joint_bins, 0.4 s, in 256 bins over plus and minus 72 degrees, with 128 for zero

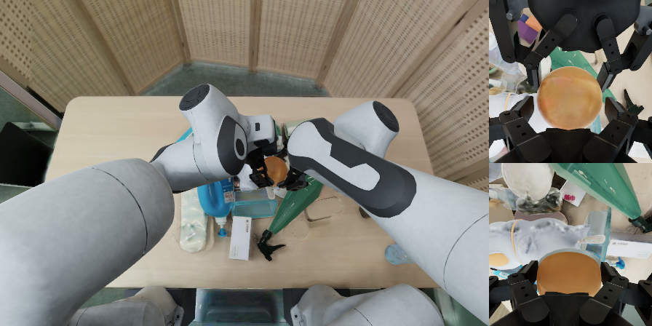R joints 27 -19 -21 -158 34 139 26, 373 -125 197, 0 48 -88, -100 -1 -1, 75. L joints 10 -4 -45 -141 -50 138 46, 376 -94 209, -11 -49 -87, -99 -1 13, 85. Camera 118 -26 905, 37 0 -93, -1 -100 0

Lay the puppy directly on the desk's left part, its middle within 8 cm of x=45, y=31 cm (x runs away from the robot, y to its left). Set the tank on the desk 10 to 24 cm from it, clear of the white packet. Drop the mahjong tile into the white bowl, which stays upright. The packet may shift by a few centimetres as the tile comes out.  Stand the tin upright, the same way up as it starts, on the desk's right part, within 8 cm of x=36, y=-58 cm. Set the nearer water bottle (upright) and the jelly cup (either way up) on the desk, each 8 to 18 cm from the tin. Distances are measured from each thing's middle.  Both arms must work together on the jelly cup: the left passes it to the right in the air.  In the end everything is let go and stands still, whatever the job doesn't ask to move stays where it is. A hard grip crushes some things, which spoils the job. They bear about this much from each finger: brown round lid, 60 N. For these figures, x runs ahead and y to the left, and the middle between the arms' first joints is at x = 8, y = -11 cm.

118 133 117 133 121 120 113 105 131 113 138 127 131 107 134 156
